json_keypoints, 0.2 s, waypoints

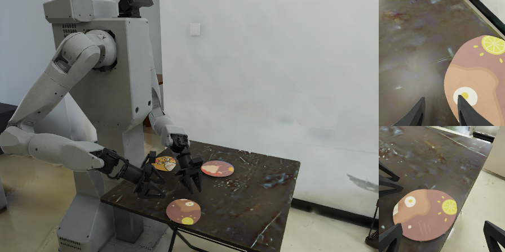R 388 -354 133, 78 35 -52, 41 -91 0, 89. L 462 -201 47, 53 -49 -69, -66 -75 3, 35. Camera 766 -1130 677, -32 89 -34, 94 34 0
{"right": {"points": [294.7, -395.6, 195.7, 366.1, -304.1, 133.2, 410.5, -404.0, 133.2]}, "left": {"points": [398.8, -142.3, 130.7, 443.8, -221.9, 48.3, 480.1, -180.7, 46.6]}}

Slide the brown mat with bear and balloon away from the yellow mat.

{"right": {"points": [296.0, -399.3, 198.2, 368.0, -308.9, 134.8, 411.7, -409.1, 135.7]}, "left": {"points": [410.5, -50.2, 137.4, 435.7, -138.1, 55.1, 481.5, -109.5, 56.3]}}
